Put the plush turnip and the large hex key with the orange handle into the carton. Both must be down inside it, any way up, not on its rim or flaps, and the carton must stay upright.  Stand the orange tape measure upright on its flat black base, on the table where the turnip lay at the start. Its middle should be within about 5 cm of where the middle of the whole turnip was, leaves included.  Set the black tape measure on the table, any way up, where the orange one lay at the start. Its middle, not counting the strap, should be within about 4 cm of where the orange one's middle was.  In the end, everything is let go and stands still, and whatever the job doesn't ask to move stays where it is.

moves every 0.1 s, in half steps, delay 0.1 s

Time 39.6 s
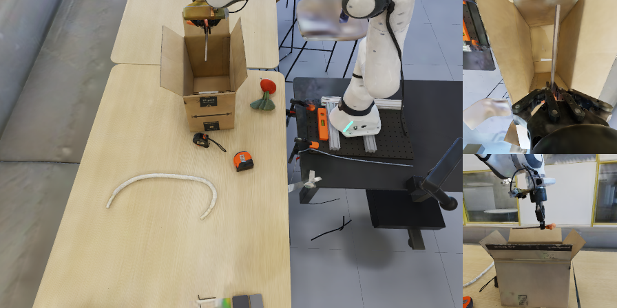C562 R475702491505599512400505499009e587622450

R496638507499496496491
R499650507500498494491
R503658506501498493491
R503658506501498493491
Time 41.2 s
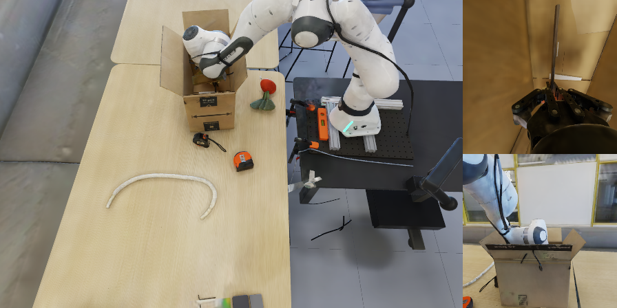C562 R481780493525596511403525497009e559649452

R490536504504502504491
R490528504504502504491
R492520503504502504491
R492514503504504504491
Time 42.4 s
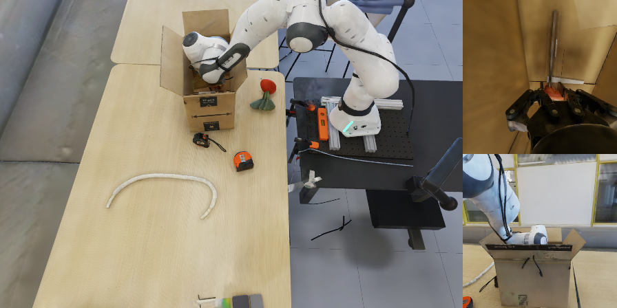C562 R480787494524596512403525498038e556654453

hold
hold
R504498501
R504496501
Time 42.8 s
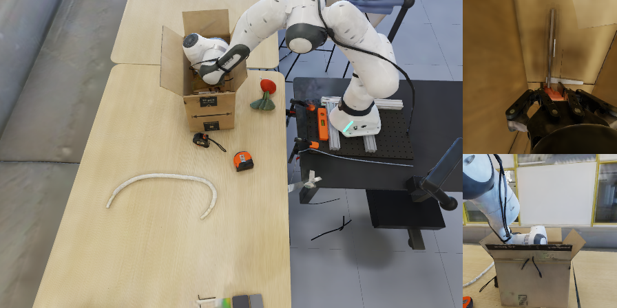C562 R479788494524596512403524499038e556654453

R506496503
R506496503
R506496503
R504496501
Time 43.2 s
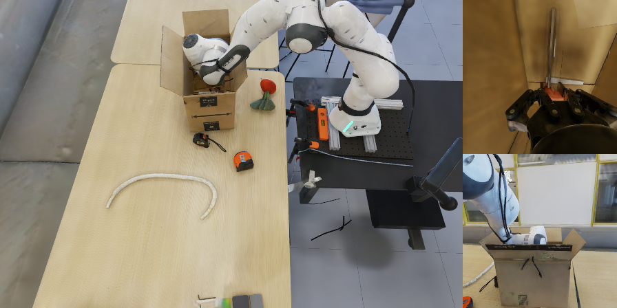C562 R479788494524596513403524499038e556654452

R504496501
R503494500
R503494500
R501494499
R501496499
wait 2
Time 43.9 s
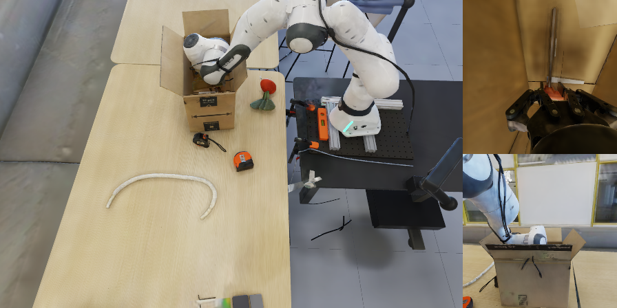C562 R480787494524596513403524499038e556654452

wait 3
R497484500
R496466499499500501500
R493426499499500504500
R493392496497500506500
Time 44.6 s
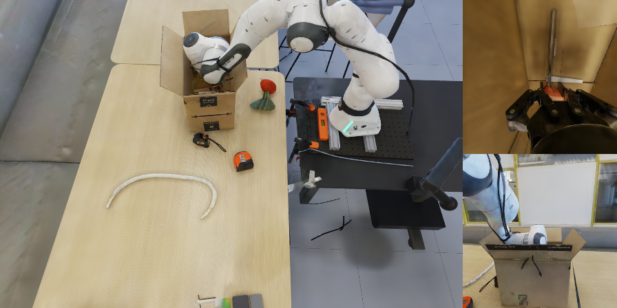C562 R479785494523596513403523499038e557652452

R496354493496500507500
R501330490496500507500
R507316487496498507500
R508314486496496507500
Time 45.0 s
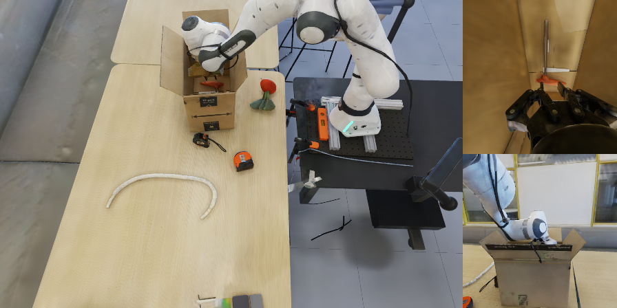C562 R475769494517598513402517500038e562644451

R511316486494496509500
R510320487494494509500
R510322490494494509500
R508324491494494509500
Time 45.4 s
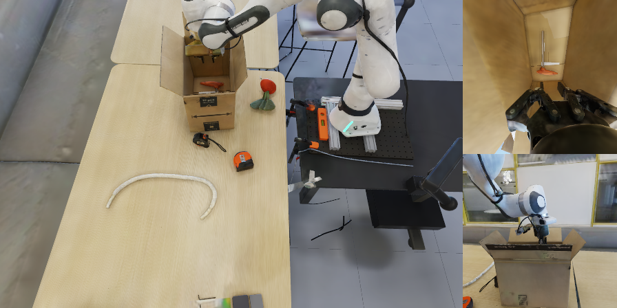C562 R474737493509599512400509500038e576630450

R517338491494492506540
R523352494493490504540
R558374495492490503540
R589390495490490501535
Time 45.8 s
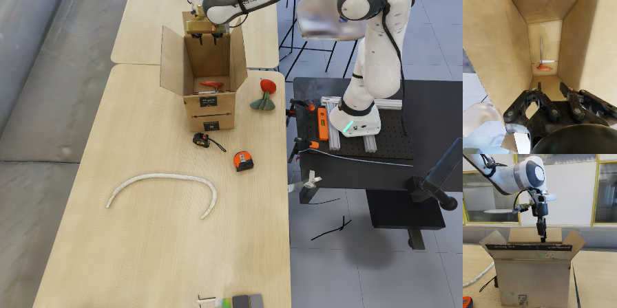C562 R476713492503599510400503499053e588622450

R631414492489494500527
R663432489489498500518
R684454484489502500510
R695466479487504502500
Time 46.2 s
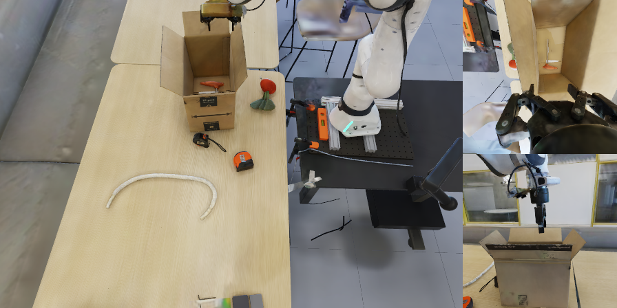C562 R491700493502600507400502499084e604616450

R692496476489508503500
R686520476490512504500
R662562477493514504500
R638596479494516506500
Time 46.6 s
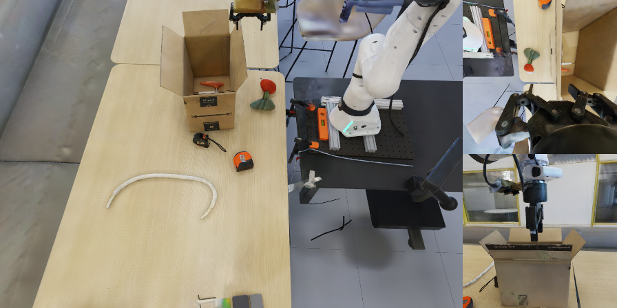C562 R519700491503600501400502504084e628612450

R603630484496516507500
R579648488496516507500
R557658494497516506500
R540660500499516504500
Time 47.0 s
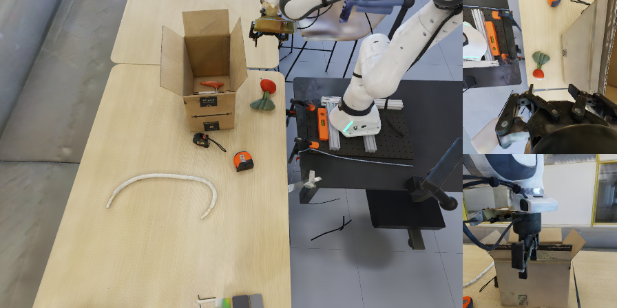C562 R534717488501600498400502510084e641613448

R524662504501516504500
R513666510500516503500
R502670516501516501500
R494674517500516500500
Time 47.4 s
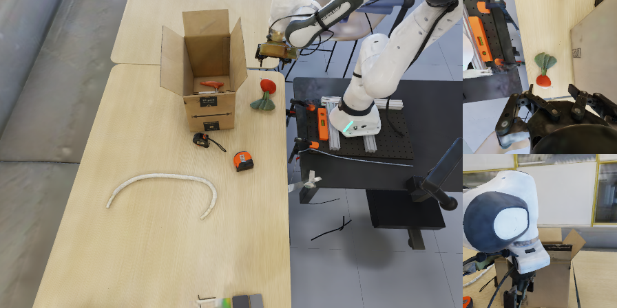C562 R542745484498600496401499517084e633613450

R486660520500512500500
R480648523500508497500
R479616530503506497500
R475590531
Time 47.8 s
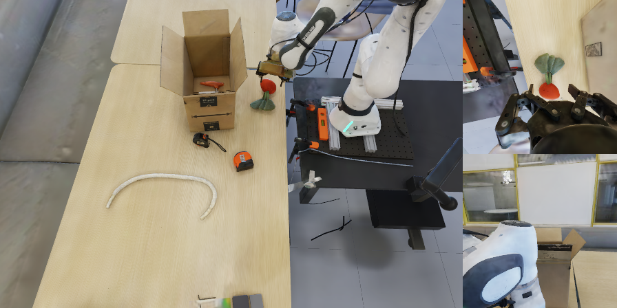C562 R544768483497600494403499524084e612614452

R469552529
R466526526
R468510524
R468500521
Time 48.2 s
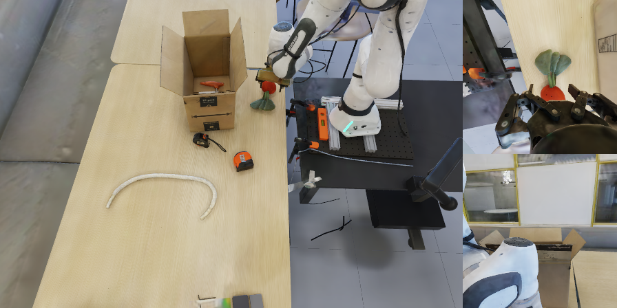C562 R545777484499600496403500526084e598617452

R469498520
R472500520
R478502517
R486504511
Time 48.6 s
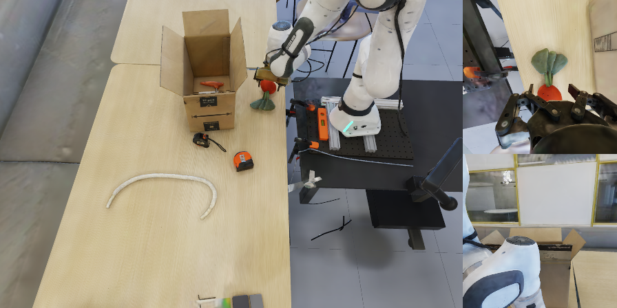C562 R542776485498600497403499525084e597618452

R494504506
hold
hold
R503498497
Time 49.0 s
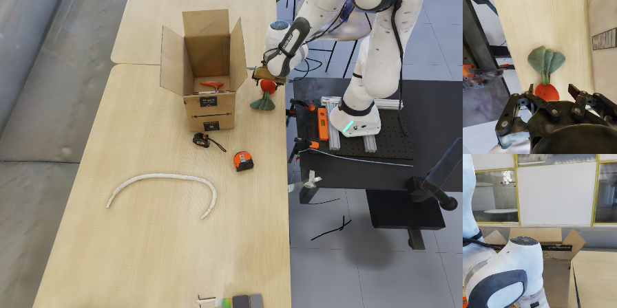C562 R540777487498600497403499525084e595619453

R503498497
R503498497
R503498497
R501498496
R501498496
R501496496
R501496499
R501496499
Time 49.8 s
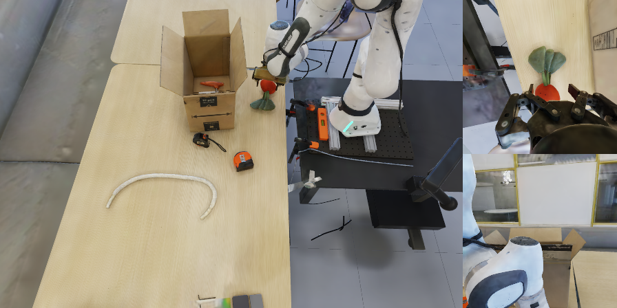C562 R541778486498600497403499525084e595619453

R500496500
R500510500500500500472
R503524500499500501472
R503546500500500500474
R503566506503500500483
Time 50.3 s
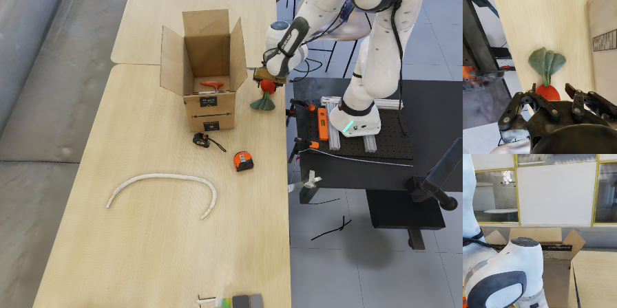C562 R541778486498600495403499525073e595619453

R500576511506500500492
R497580514507498499500
R497572514507498499500
R496562516506500500500
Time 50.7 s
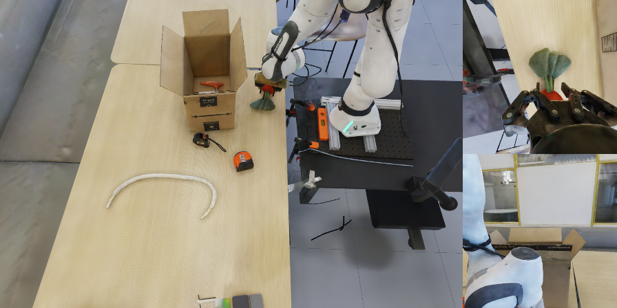C562 R542786484497600494403499525055e588623455

R494544514506500500460
R496530516506500500460
R496520513506500500460
R497516511506500500460
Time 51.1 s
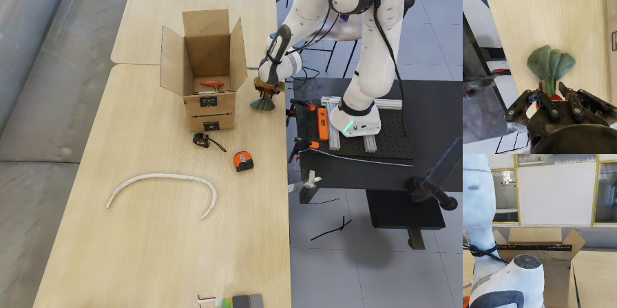C562 R541790485498600493403500525039e583626458

R499514510506500500465
R500514508506500500472
R503516508506500500478
R507516504503500497481
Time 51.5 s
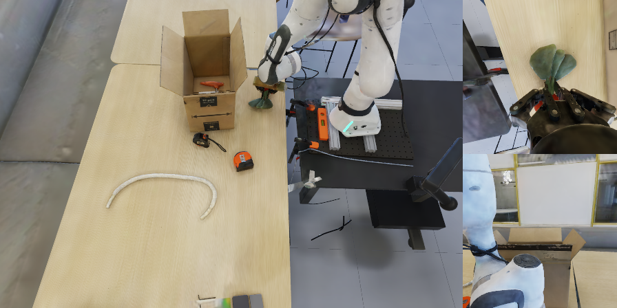C562 R540790486497600495403498525018e583626459

R509518503503500497484
R509518503503500497485
R509518503503500497485
R509518503503500497485
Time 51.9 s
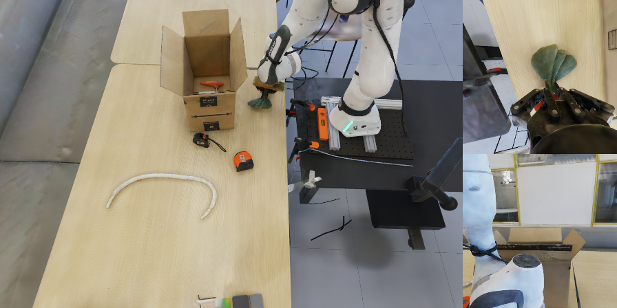C562 R540790486496600495403498525015e582627458

R510516501
R510516501
R510516501
R511502503
R514488503
R518456504500498497490
R521424504500496497490
R521376501496486499490
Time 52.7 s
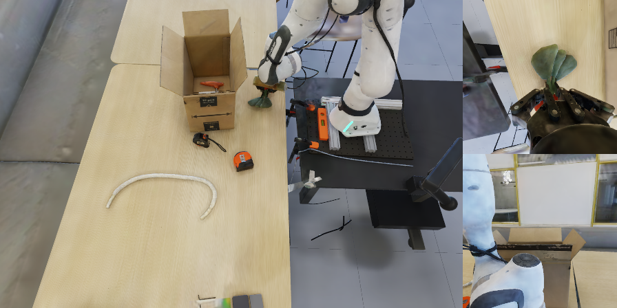C562 R540789488497600497403498523015e584625457

R517334491493478501490
R514302480490476504490
R515286473489476506490
R518284470489478506490
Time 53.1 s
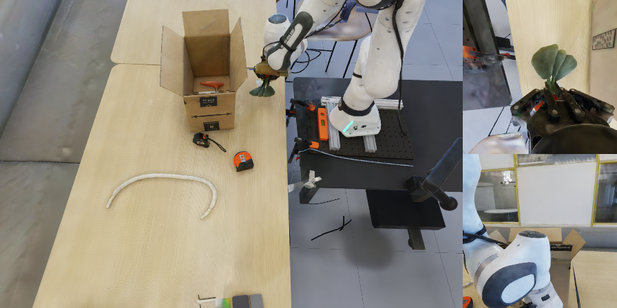C562 R540770492499600497401500511015e602617453

R518286473492478506490
R518292479499480504490
R514296486503482503490
R511300489506484500490
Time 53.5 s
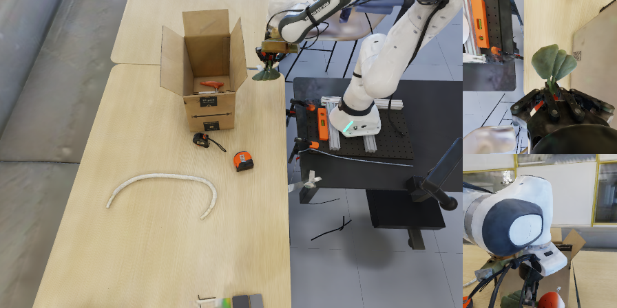C562 R539741489497600492400497497015e632612451

R508302491510488499490
R497308494511490497490
R489312494514494494490
R455330492515498493490
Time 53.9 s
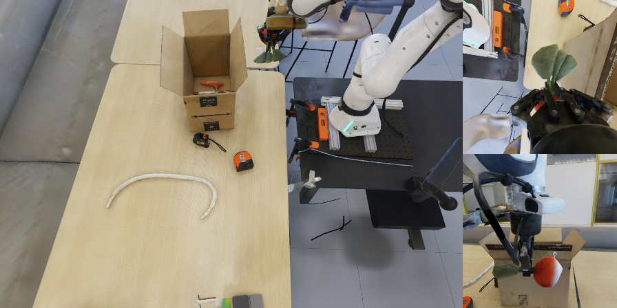C562 R538716487496600494401495489015e648614447

R425348491515500493490
R385384488517504491490
R357414488514506489490
R333450487513510487490
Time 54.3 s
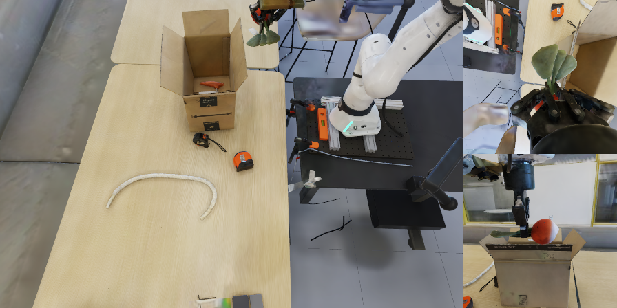C562 R526689484494600501401495485015e644614446

R319472487510512487490
R315492486508514489490
R315502486507516490490
R337506489507516490490
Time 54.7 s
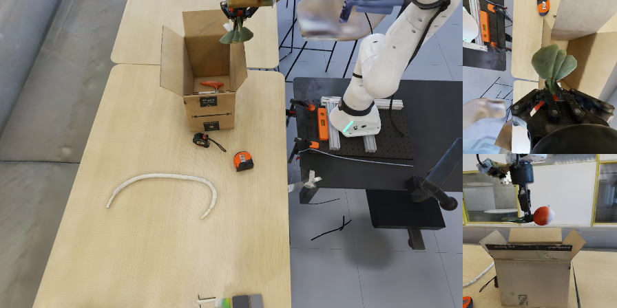C562 R501685481496600507401497486015e621612447

R360506491506516491490
R397502494504514493490
R424496495503512494490
R458490498501510496490
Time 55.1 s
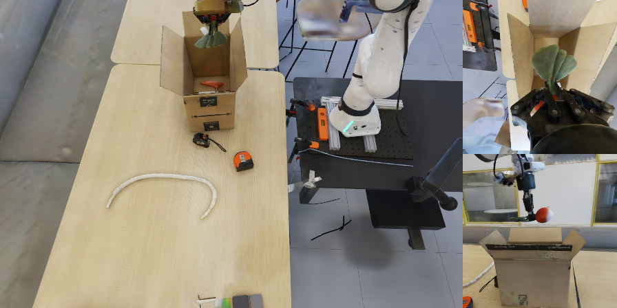C562 R480688479498600509401499489015e601616448

R480486497501510496490
R497486497501508496490
R503486497501508496490
R507488496501508496490
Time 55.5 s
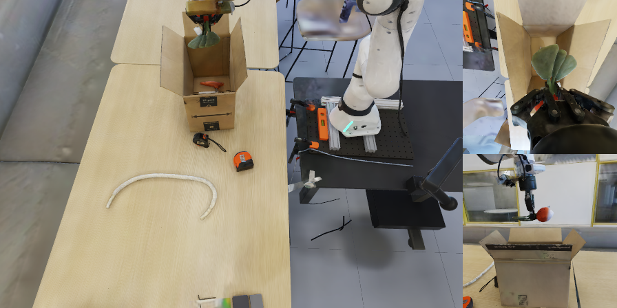C562 R476688479499600509400500490015e595618448

R507490496500508497490
R506492497500506497490
R503496500
hold
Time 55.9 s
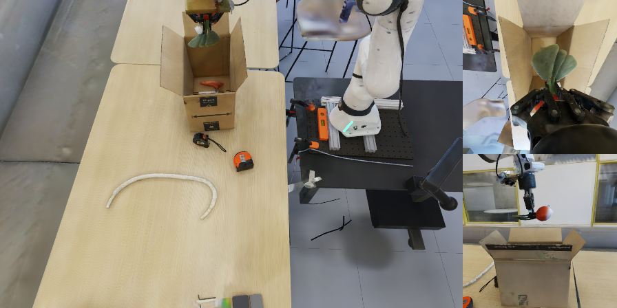C562 R476687479500600509400501493015e595619448

hold
hold
hold
hold
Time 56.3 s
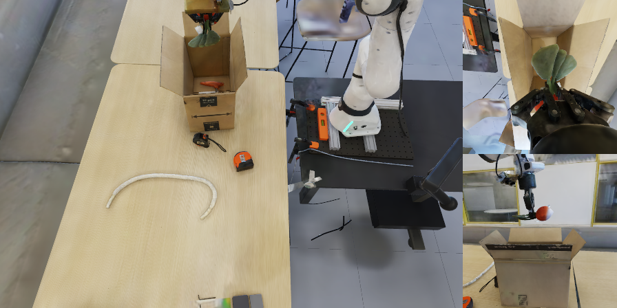C562 R476686479501600509400502494015e594619448

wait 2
R500514500
R500530500
R500556500501502499490
R499578501
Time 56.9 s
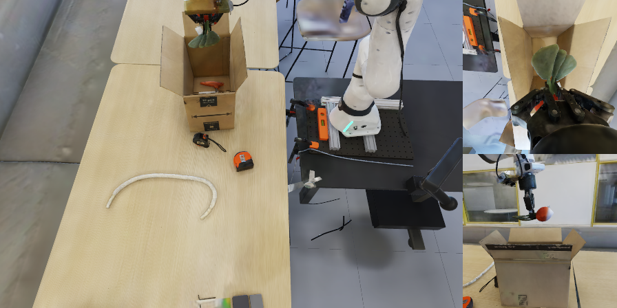C562 R476687479502600509400502494015e594619448

R496610504501502499490
R494632506
R496650507503502497490
R499658507503502497490
